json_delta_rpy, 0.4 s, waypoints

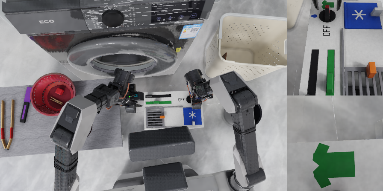R 333 -239 316, -1 -1 -100, -99 14 0, 37. L 340 23 450, -5 -50 -86, -99 11 0, 34. Camera 196 25 1400, 17 -2 -99, -14 -99 0

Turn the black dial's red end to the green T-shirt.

{"right": {"position": {"x": 0.2, "y": 49.9, "z": 79.6}, "rotation": {"roll": -0.1, "pitch": -0.6, "yaw": 1.5}, "grip": 0.43}, "left": {"position": {"x": 0.0, "y": 0.0, "z": -0.1}, "grip": 0.38}}
